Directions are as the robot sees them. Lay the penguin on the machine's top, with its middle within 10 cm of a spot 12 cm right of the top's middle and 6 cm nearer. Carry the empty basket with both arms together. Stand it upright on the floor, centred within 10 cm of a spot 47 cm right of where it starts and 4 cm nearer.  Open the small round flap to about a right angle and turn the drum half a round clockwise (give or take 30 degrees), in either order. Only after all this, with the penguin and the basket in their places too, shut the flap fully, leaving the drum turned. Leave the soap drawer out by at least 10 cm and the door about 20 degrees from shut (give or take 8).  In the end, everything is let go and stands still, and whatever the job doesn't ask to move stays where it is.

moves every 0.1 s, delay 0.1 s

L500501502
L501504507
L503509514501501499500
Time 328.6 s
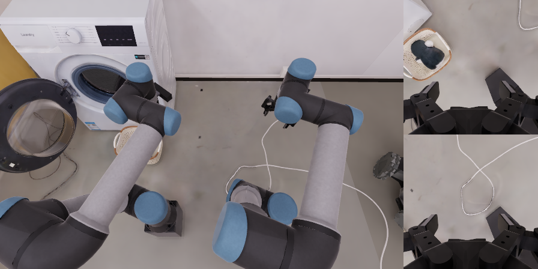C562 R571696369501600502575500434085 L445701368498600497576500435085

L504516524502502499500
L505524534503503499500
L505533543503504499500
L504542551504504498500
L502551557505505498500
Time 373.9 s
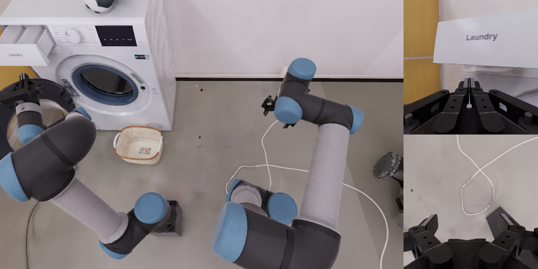C562 R571696369501600502575500434085 L312666406460490591591499541002

hold
L509518511496504496499
L535564534487514485499
L576625556474527470499
L572617551475525472499
L560595539480520477499
L590622536474526468499
L572595525480520475499
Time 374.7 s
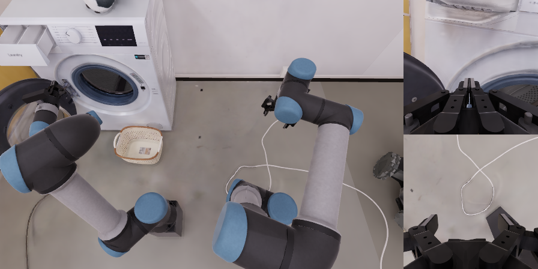C562 R571696369501600502575500434085 L331698420484519597596480520002

L609628521471528463499
L589600513477522470499
L607609504473525465499
L581580500479518474499
L574568495481516476499
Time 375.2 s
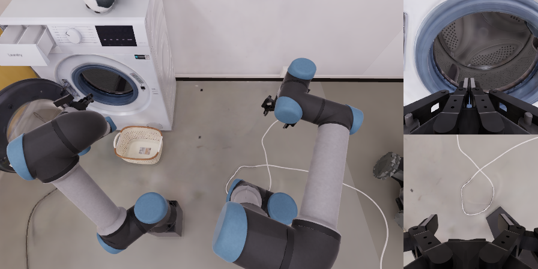C562 R571696369501600502575500434085 L358728425517542589588452506002

L551546495487510484499
L533529496492507489499
L520517498495504494499
L511510499497502497499
L506506500
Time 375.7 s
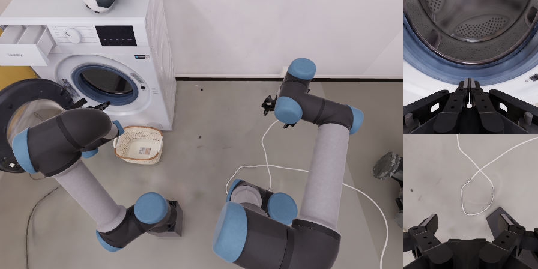C562 R571696369501600502575500434085 L368737424528546584582443504002

L504505501
L502503501
L501502501
hold
hold
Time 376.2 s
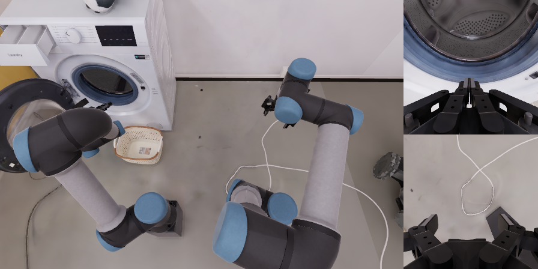C562 R571696369501600502575500434085 L369738424529547583582443504002

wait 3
L499499501501500499499
L500498505501499497499
L502496511501498494499
L504493517501496490499
L506491525500495486499
L509489531500494482499
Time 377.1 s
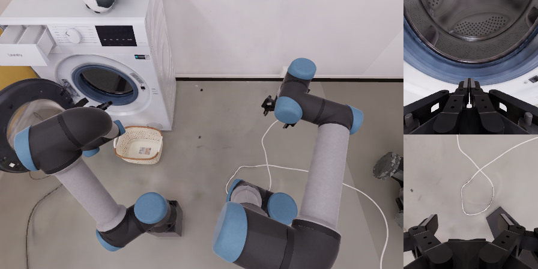C562 R571696369501600502575500434085 L370737428529545585577437507002

L512487537500494479499
L515486541500494475499
L519485545500494472499
L522485547499494470499
L525485547498494468499
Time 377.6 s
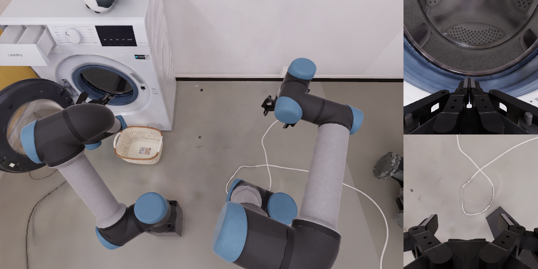C562 R571696369501600502575500434085 L373734439533537587560421511002

L527486547498495466499
L529487546497496466499
L530488544497497466499
L532489541496499466499
L532490538496500467499
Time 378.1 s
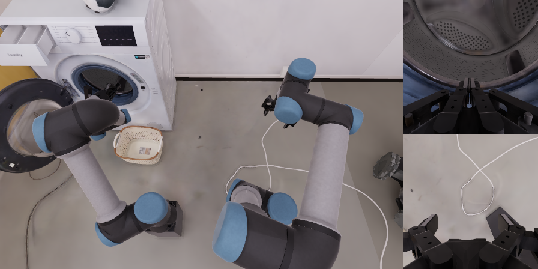C562 R571696369501600502575500434085 L380730453540526588529405515002

L532491534495501469499
L530492530495501472499
L528494526495502475499
L524495521496502479499
L520496517497502483499
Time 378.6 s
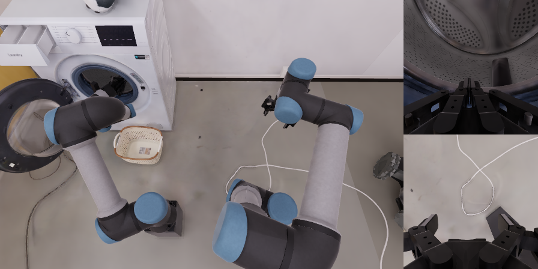C562 R571696369501600502575500434085 L389728462547516587500402519002

L515497512498502488499
L510498507498501492499
L507499504499501495499
L504499502
L503499501
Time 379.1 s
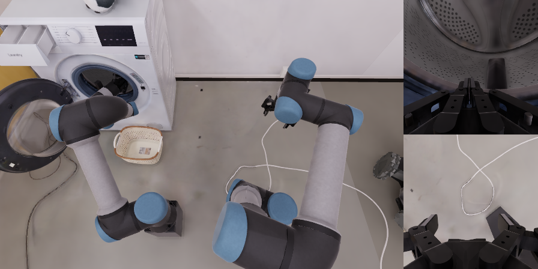C562 R571696369501600502575500434085 L392727465549513586489403521002

L502499501
hold
hold
hold
hold
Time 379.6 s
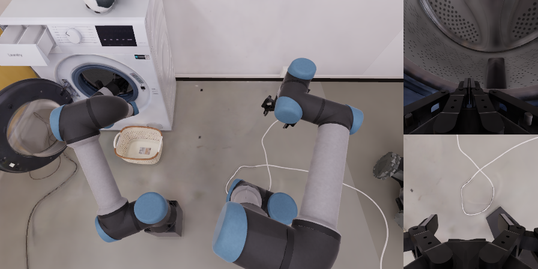C562 R571696369501600502575500434085 L392727466550512586489403521002

L503500503
L505500506
L507500509
L508500510
L508500511
L508500510
L507500510
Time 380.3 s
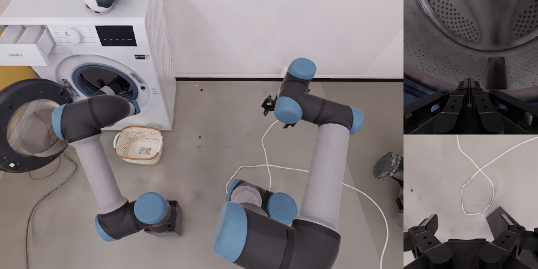C562 R571696369501600502575500434085 L395727468550512586489403520002

L506500509
L505500508
L505500506
L505500505
L505500504
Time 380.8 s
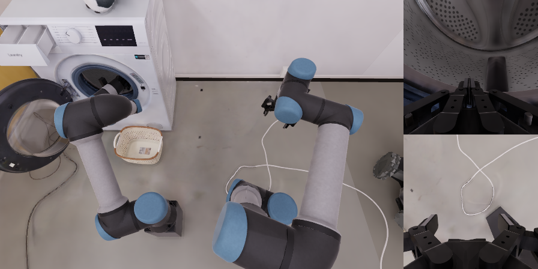C562 R571696369501600502575500434085 L397726471550512586489403520002

L505500503
L504500503
L504500502
L503500502
L503499502
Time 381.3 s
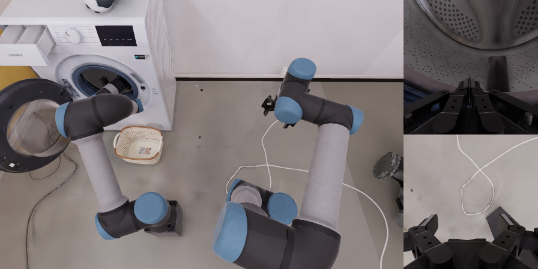C562 R571696369501600502575500434085 L398726471550512586489403520002

L503499501
L503499500
L503499500
L504499500
L504499499
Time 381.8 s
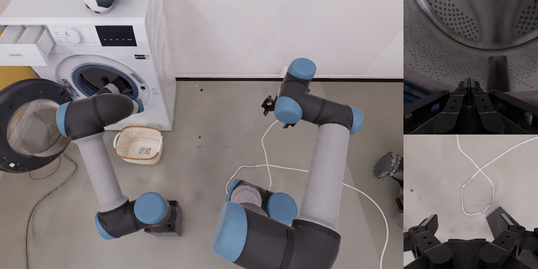C562 R571696369501600502575500434085 L399727472549513586489403520002

L505498499
L506498499
L507497499
L508497499
L508496499
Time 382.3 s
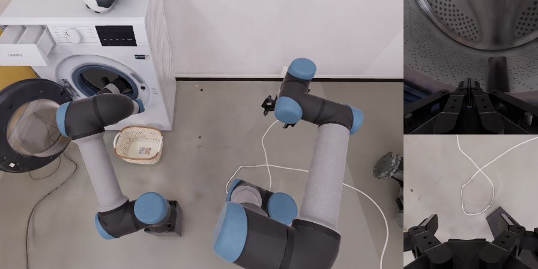C562 R571696369501600502575500434085 L399727472549513586489403521002

L508496499
L508496499
L508496499
L508496499
L508496499
L508496499
L508496499
L508496499
L508496499
L508496499
L508496499
L508496499
L508503499500502505499
L508509499500503509499
L508515499500504514499
L508516499500505514499
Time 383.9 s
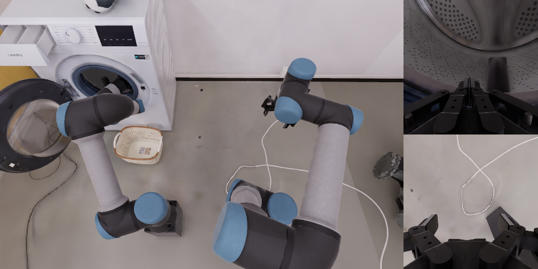C562 R571696369501600502575500434085 L399728472548515586493402521002

L507518499501505516499
L506520499501505516499
L505521499501505517499
L505519499501505516499
L504520498501505516499
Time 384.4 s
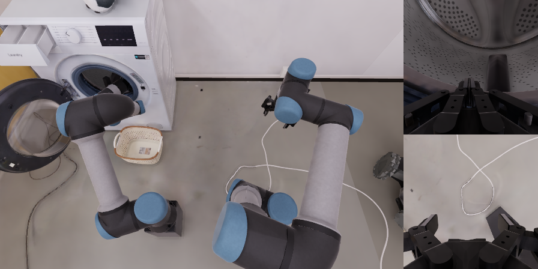C562 R571696369501600502575500434085 L399735472548524584512403520002

L503521498501505517499
L502522498501505517499
L501520498501505516499
L500521498501504516499
L499522498502504516499
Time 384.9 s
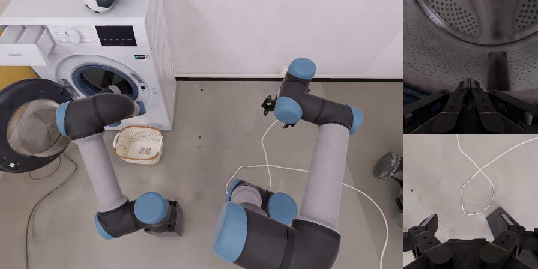C562 R571696369501600502575500434085 L398741472546531583530406518002

L497523498502504517499
L498521498502504515499
L496523498502504516499
L494524498502504516499
L492526498502504517499
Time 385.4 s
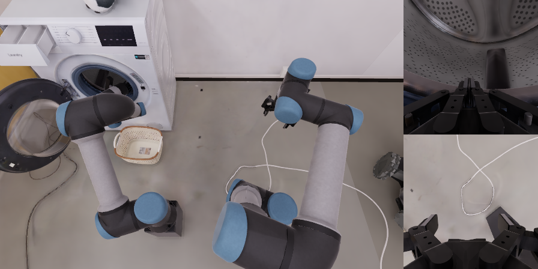C562 R571696369501600502575500434085 L396745472544535583544411514002

L492524498501503516499
L490525498502503516499
L489525498502502517499
L487526498502502517499
L487524498502502516499
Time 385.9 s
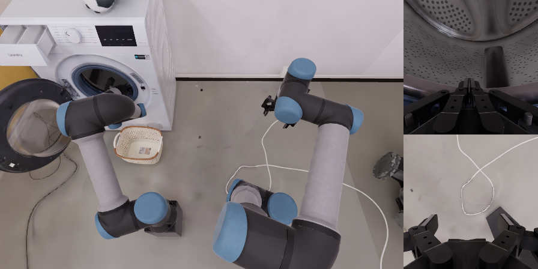C562 R571696369501600502575500434085 L393751472540540583560420510002

L486523498502502516499
L484523497502502517499
L483523497502502518499
L484521497502501516499
L482521497502501516499
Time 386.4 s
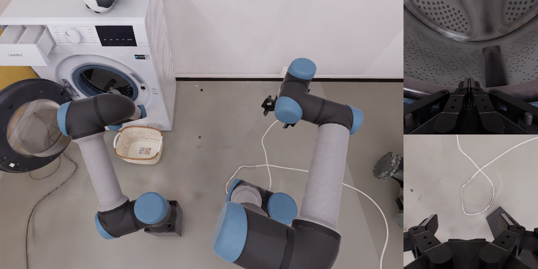C562 R571696369501600502575500434085 L389756472534544583573432506002

L480521497502501517499
L479521497503501517499
L480519497502501516499
L479518497502500516499
L478518497502500517499
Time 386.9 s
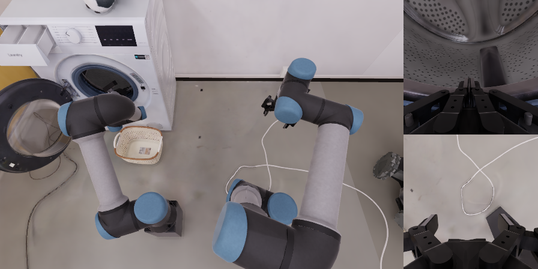C562 R571696369501600502575500434085 L385760472528546584584445503002

L476517497502500518499
L478516497502500516499
L476515497502500517499
L475514497502500517499
L474514497502500518499
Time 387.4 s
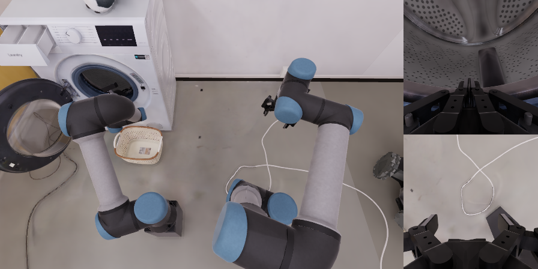C562 R571696369501600502575500434085 L379763472520548585592461501002

L476513497501500516499
L475512497501499517499
L474511497501499517499
L472510497501499518499
L474509497501499516499
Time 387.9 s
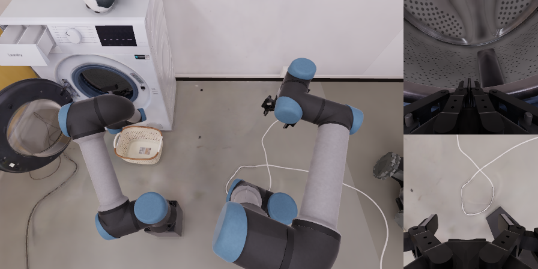C562 R571696369501600502575500434085 L373766472512549586597477500002

L473508497500499517499
L473507497500499517499
L472506497500499518499
L474505497500499516499
L473504497500499517499
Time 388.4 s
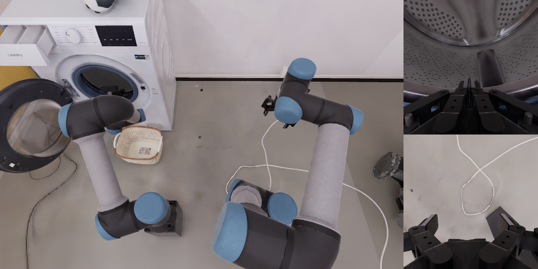C562 R571696369501600502575500434085 L366767472503550587600495500002

L472503497499499517499
L471502498499499518499
L473502498499499516499
L473501498499499517499
L473499498499499517499
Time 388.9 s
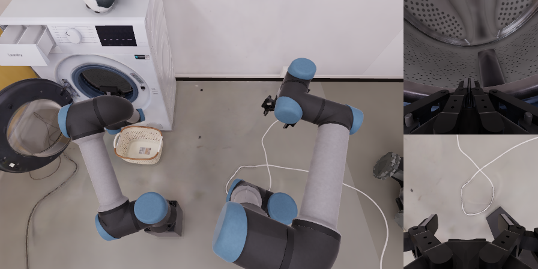C562 R571696369501600502575500434085 L359767472494550587599512500002

L472498497498499518499
L474498497498499517499
L473497497498500517499
L473495497498500518499
L472494497498500518499
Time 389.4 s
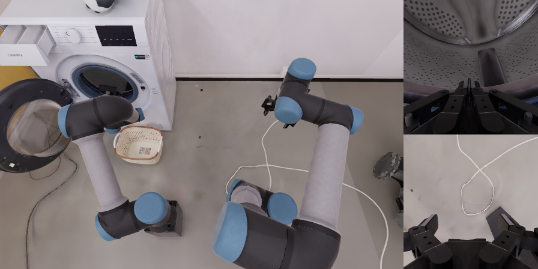C562 R571696369501600502575500434085 L352765472485549586595531499002

L474494497498499517499
L474493497497499517499
L473492497497499518499
L473490497497499518499
L475491497497499517499
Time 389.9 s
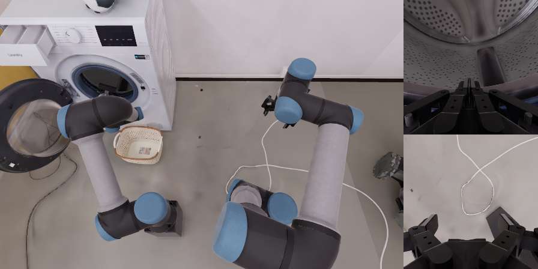C562 R571696369501600502575500434085 L347764472478548585589546498002

L475489497497500517499
L475488497496500517499
L474486497496500518499
L476487496496500517499
L476485496496500517499
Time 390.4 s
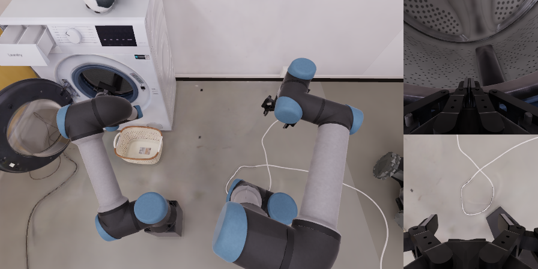C562 R571696369501600502575500434085 L341760472470546584579562494002

L476483496497500518499
L475482496496500518499
L477482496497500517499
L477481496497500517499
L477479496497501518499
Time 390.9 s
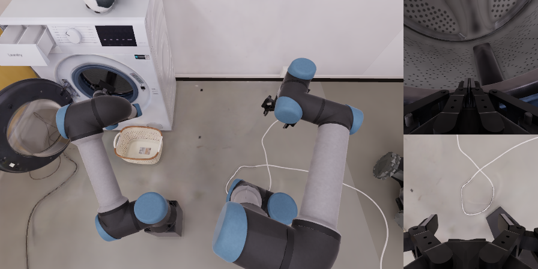C562 R571696369501600502575500434085 L336756472464543582567574490002

L477478496497501519499
L479479496497501517499
L479477496497501517499
L480476496498501517499
L480474496498501518499
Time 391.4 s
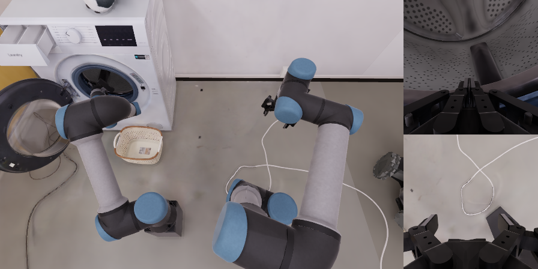C562 R571696369501600502575500434085 L332751472459540582553584486002

L482476496498501517499
L482474496498501517499
L483473496498501518499
L484472496498501519499
L485474496499501517499
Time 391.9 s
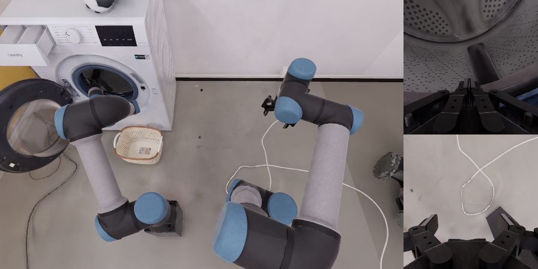C562 R571696369501600502575500434085 L329746472455535582538591482002

L486472496499502517499
L487471496499502517499
L487470497500502518499
L488472497500502517499
L489471497500502517499
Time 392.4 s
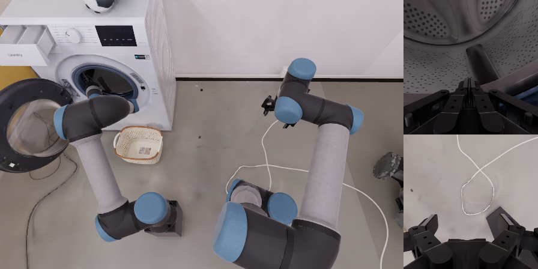C562 R571696369501600502575500434085 L327740472452528583522596480002

L491470497500502518499
L492470497500502518499
L492472497501502517499
L494471497501502517499
L495470497501502517499
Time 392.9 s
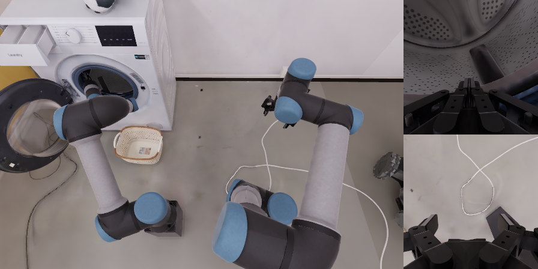C562 R571696369501600502575500434085 L326733472450521584504598479002

L496470497501503518499
L497473497501503516499
L502478496501502512499
L506485495501501508499
L510490494501500505499
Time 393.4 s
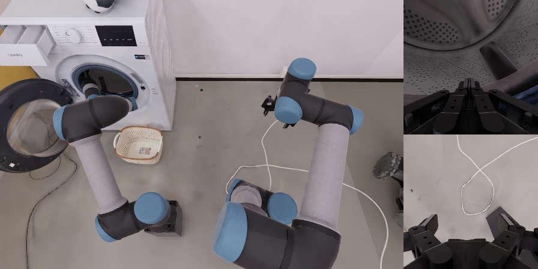C562 R571696369501600502575500434085 L326727472451513586489597479002

L512493494501499503499
L511495495
L510496494
L508496492
L507496491
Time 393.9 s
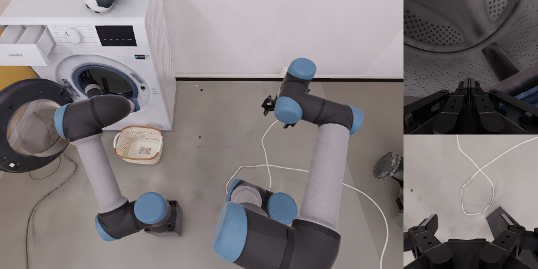C562 R571696369501600502575500434085 L330727471450511586487597479002

L506496490
L506496490
L505496490
L505496490
L504496491
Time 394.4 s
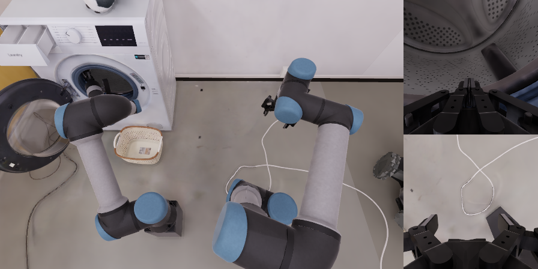C562 R571696369501600502575500434085 L332727469450511586487597479002

L504496492
L503496493
L503496493
L503495494
L502495494
